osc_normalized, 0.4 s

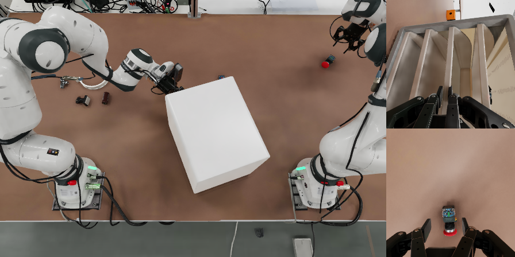R 645 -761 100, 0 0 -100, -73 -68 0, 62. L 262 23 162, -63 -76 -19, -12 -14 98, 15. Camera -206 27 1063, 37 -1 -93, 0 -100 1

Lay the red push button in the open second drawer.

[-0.005, 0.002, -0.137, 0.000, 0.000, 0.000, -0.39, 0.122, 0.041, -0.032, 0.000, 0.000, 0.000, 1.00]
